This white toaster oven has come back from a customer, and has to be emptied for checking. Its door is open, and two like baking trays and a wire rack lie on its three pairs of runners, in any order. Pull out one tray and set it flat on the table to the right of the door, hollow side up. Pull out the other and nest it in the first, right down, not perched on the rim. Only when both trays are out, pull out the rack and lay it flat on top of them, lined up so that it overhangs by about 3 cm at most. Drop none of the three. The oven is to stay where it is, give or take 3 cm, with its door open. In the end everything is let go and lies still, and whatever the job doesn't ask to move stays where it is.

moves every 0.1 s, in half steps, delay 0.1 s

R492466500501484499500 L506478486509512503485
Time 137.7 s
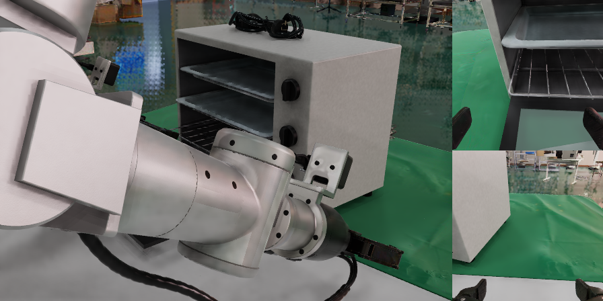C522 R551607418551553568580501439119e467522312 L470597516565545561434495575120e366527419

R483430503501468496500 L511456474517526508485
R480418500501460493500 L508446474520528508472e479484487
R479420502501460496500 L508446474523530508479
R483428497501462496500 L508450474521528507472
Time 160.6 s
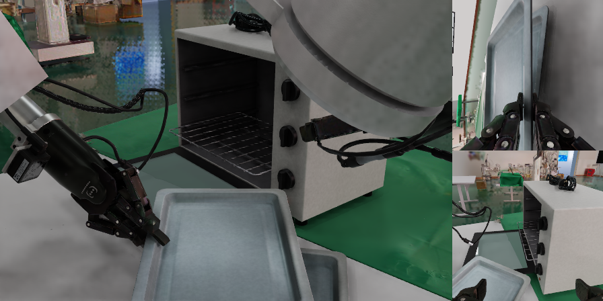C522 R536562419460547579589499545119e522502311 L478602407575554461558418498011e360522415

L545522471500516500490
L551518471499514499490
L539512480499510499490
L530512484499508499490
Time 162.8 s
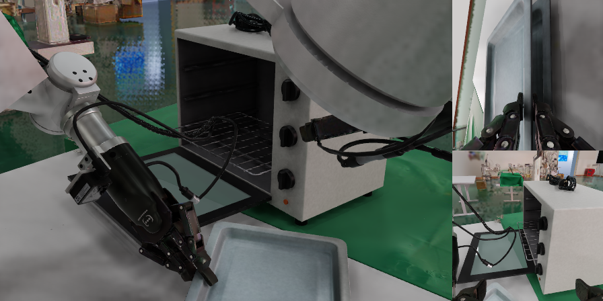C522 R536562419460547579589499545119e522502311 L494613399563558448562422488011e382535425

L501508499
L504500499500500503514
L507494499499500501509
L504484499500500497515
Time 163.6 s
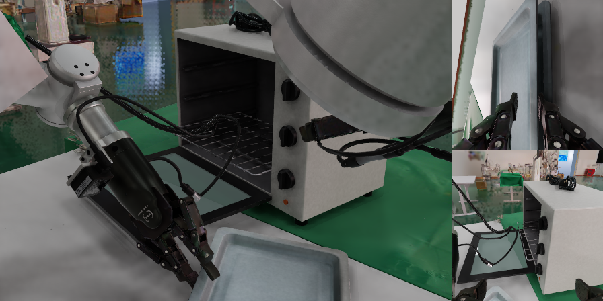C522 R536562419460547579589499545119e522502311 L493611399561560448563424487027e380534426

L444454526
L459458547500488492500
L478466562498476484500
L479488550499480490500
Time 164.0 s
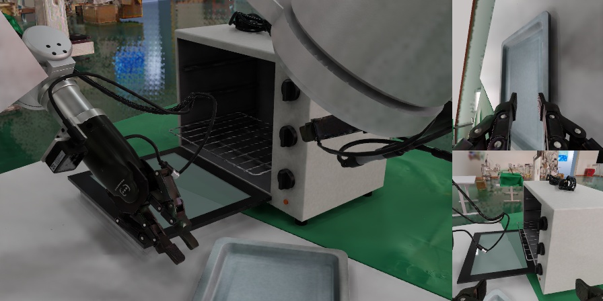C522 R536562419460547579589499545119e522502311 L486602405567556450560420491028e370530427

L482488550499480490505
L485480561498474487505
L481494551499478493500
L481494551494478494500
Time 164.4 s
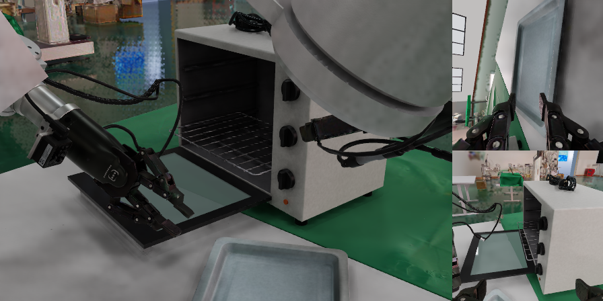C522 R536562419460547579589499545119e522502311 L484597416579548461552415501032e363525421

L486484562493472490500
L485494552497478494500
L486494551493478496505
L491484564490472493505
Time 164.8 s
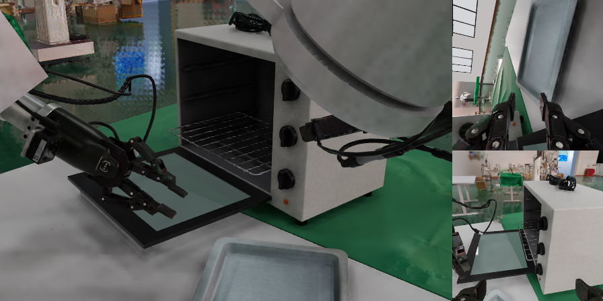C522 R536562419460547579589499545119e522502311 L482594427587541473546412512033e361522416

L488494550493478496500
L488496550490478496500
L489490562486472494500
L489498548490480499500
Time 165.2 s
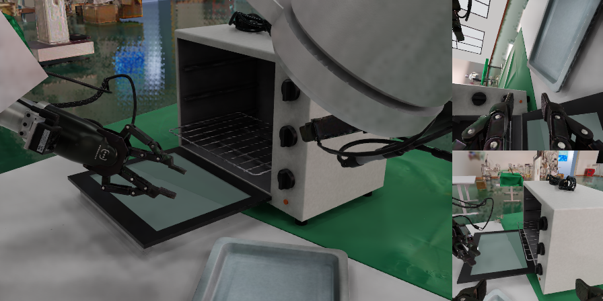C522 R536562419460547579589499545119e522502311 L481590438593535486538411526037e361522412

L490498547487480499505
L492492565482474496505
L492498545489480497500
L493500544487482499500
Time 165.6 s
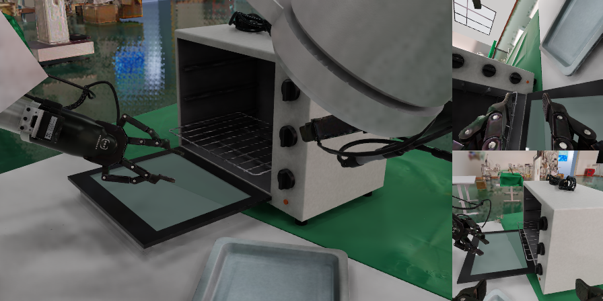C522 R536562419460547579589499545119e522502311 L480589449595532497530414540041e362522410

L495496557477476497500
L492498571476472499500
L495498568475472497500
L496498564475472497500
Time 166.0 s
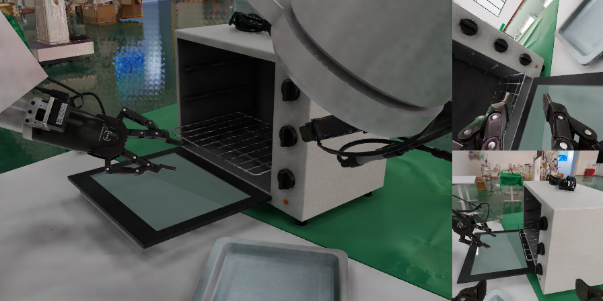C522 R536562419460547579589499545119e522502311 L479588460595531509520421558042e363522409

L498498562475474497500
L498498559475474497500
L498496559475474497500
L498498554473476496500
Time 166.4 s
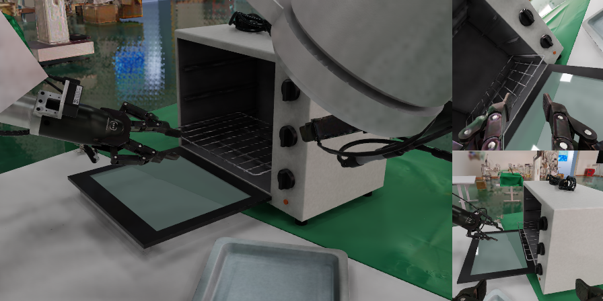C522 R536562419460547579589499545119e522502311 L478588473592532521506434575042e364523409

L499498550473476496500
L499500550475476497500
L500498548475476497500
L500498545475476497500
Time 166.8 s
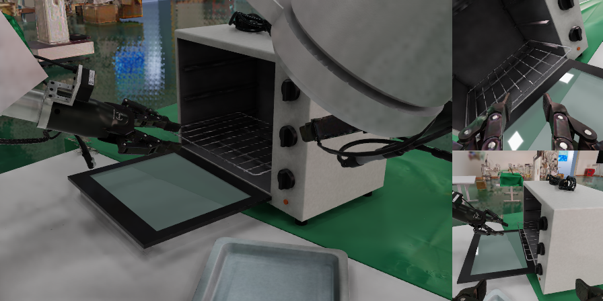C522 R536562419460547579589499545119e522502311 L478588483588535531489452587042e363523410

L502496544475476497500
L502498541473476496500
L500498540476476496500
L500498540476476496500
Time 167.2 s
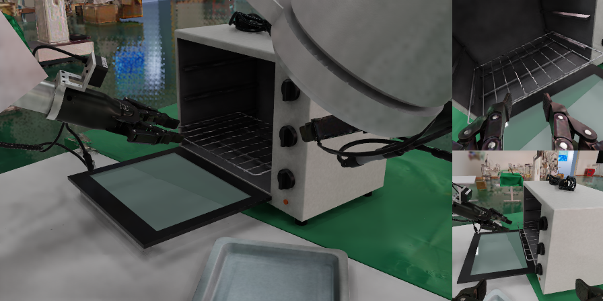C522 R536562419460547579589499545119e522502311 L477588493582540540470471591042e360521415

L502498535476476496500
L503496520487486499500
L504496513490490499500
L503500520486484497500
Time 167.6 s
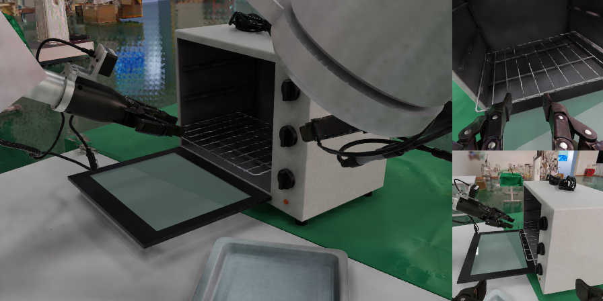C522 R536562419460547579589499545119e522502311 L476589500577545546456484588042e355519426

L503498523487486499500
L506496508493494499500
L503496508496494499500e502498516
L501498510491490497500
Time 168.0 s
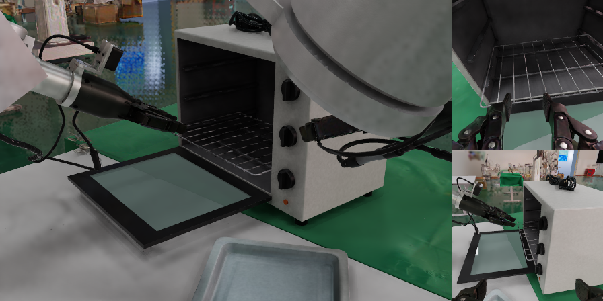C522 R536562419460547579589499545119e522502311 L476589503573548549448492585042e354517436

L503496514491490497500
L503496514493490499500
L502496516493490499500
L503494508496494499500
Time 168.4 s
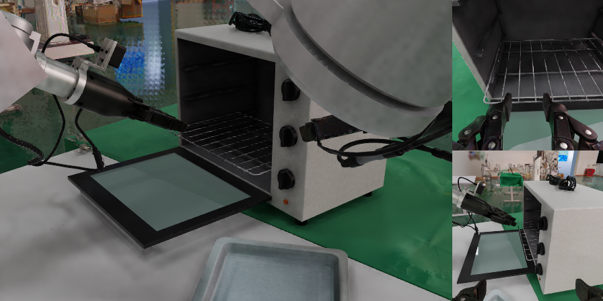C522 R536562419460547579589499545119e522502311 L476589506569550552441498581042e354517440

L503494506
hold
hold
hold
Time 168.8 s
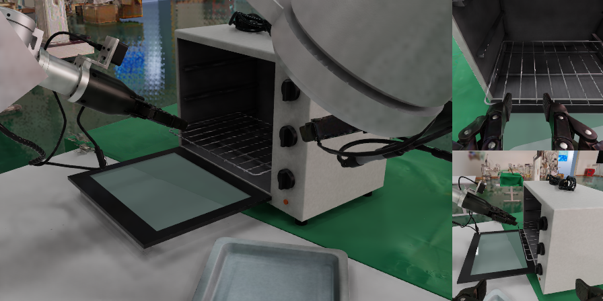C522 R536562419460547579589499545119e522502311 L476589507569550552439500580042e355517441

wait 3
L514516511500500500509
L528534522500500500509
L536542527500500500506
L536538527
L528530522
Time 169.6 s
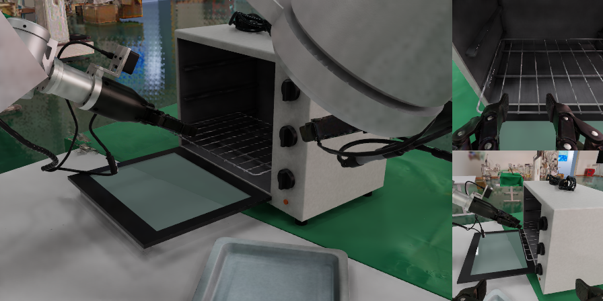C522 R536562419460547579589499545119e522502311 L481594511569550552440499580050e361521443

L523526520
L514518511
L510512507
L506508500500500500460
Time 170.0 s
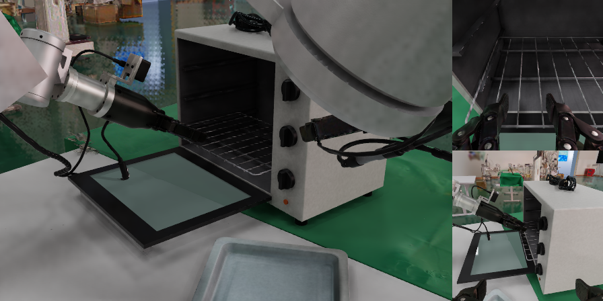C522 R536562419460547579589499545119e522502311 L485598514569550553439499580050e366525444

L501504499500500500460
L499502499499500499460
L499502501500500500469
L499504501499500501469
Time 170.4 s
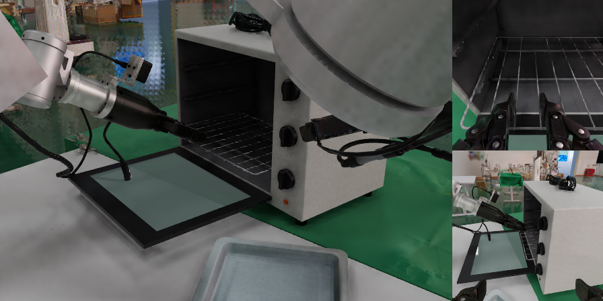C522 R536562419460547579589499545119e522502311 L486599514569550552440500580032e366525444

L499504499499500501469
L477500480
L456496465
L443496455
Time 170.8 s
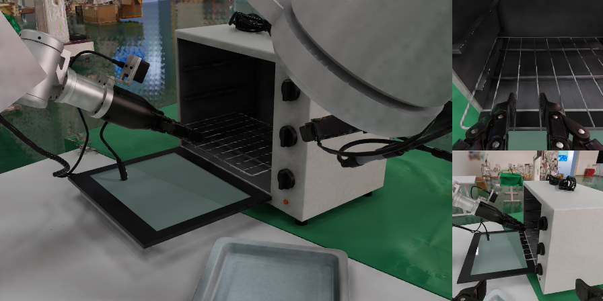C522 R536562419460547579589499545119e522502311 L483599512569550552440499580033e365524442

L442494454
L456496465
L456500465
L450496462
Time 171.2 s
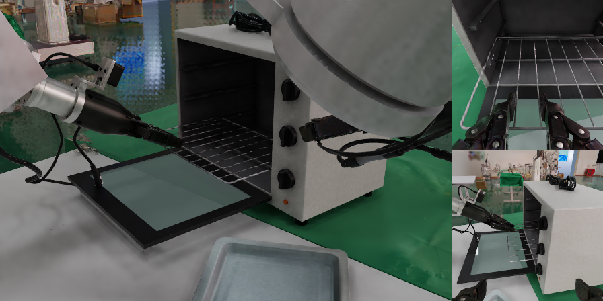C522 R536562419460547579589499545119e522502311 L473598504569551552440499580033e358521429

L445500459
L443498464
L443496461e516482392
L445498462e522480404
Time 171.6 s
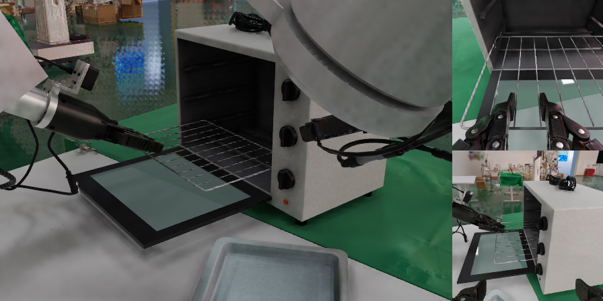C522 R536562419460547579589499545119e522502311 L463598496569551552441499580033e357518411

L445498462
L446496461
L450498462
L464500451499502499490
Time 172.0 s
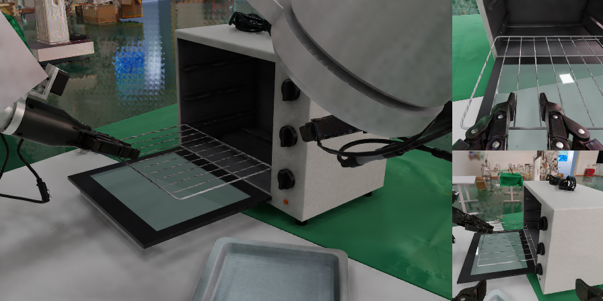C522 R536562419460547579589499545119e522502311 L452598487569551552440499580033e361513394

L474500438499506499490e495470468
L481500445499506499490e490472479
L500504441500510500490
L518502433500516500490
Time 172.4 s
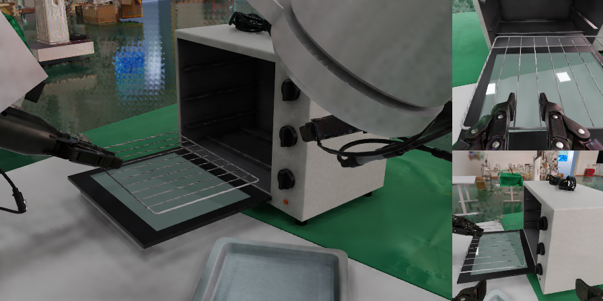C522 R536562419460547579589499545119e522502311 L447598476571551549444499583033e361508388

L523502431499516499490e486484500
L529502433499518499490
L538506430499522499490
L540506433500524497490
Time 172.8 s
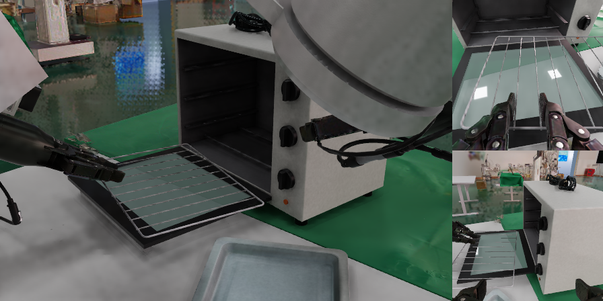C522 R536562419460547579589499545119e522502311 L451599463576551540454499589033e359505387

L543506436499524499490
L543504439499524499490e476504533
L546500439500524497490e479506536
L550504440500524497490
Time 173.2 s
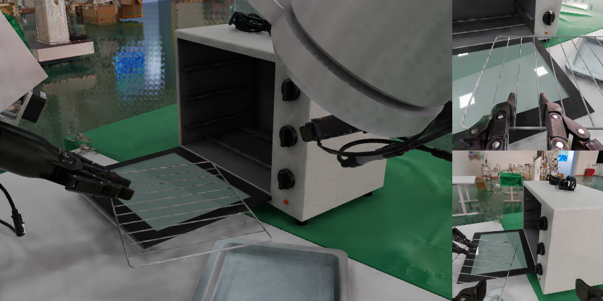C522 R536562419460547579589499545119e522502311 L459601449582551526470500595033e357506391

L553506443501522499490
L555504450501522499490
L560504453499520499490e495526545
L566504461500520497490
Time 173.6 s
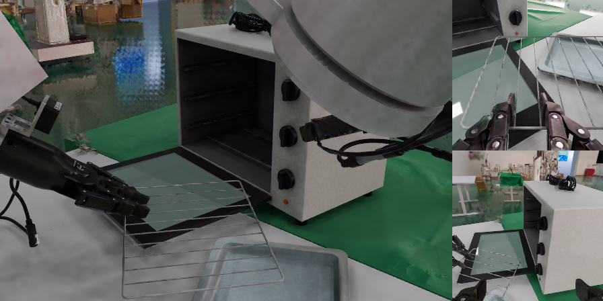C522 R536562419460547579589499545119e522502311 L468603438585551513485500599033e355509397

L570500460500522497490
L569504461500520497490
L570502463500520497490
L572504461500520497490
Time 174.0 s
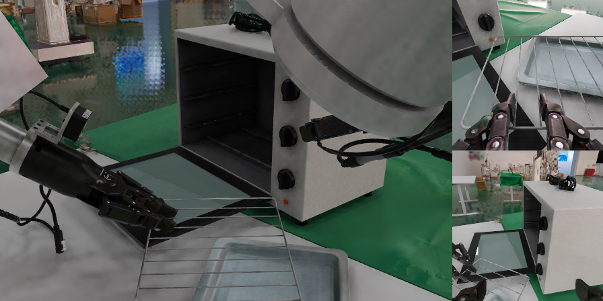C522 R536562419460547579589499545119e522502311 L480605429586551501499500600033e356516408

L569506464501520499490
L562508466501518499490
L552506473501516499490
L537504480501510499490
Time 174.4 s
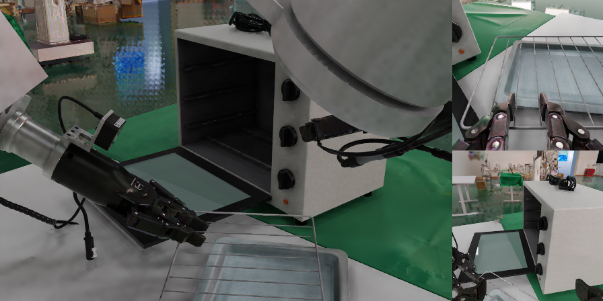C522 R536562419460547579589499545119e522502311 L492607422586551490511500599033e361523420

L530506487501508499490e524518515
L525510486
L525506491499504499490
L520506491
